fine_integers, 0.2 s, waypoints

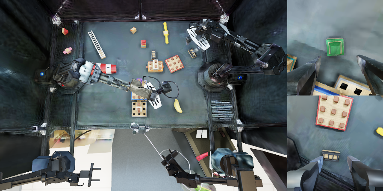R 155 -303 131, 2 4 -100, 81 58 4, 47. L -135 -78 52, 11 -23 -97, -91 -42 0, 55. Camera -310 -5 1035, 19 -1 -98, -1 -100 1
15475,-30325,13107,-14300,-27916,-759,4676,-13454,-7780,5172,25102,-16117,3291,5459

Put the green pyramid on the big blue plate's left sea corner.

15403,-30641,11911,-14243,-27793,-13,4818,-12601,-8030,3324,25308,-16043,3432,5382
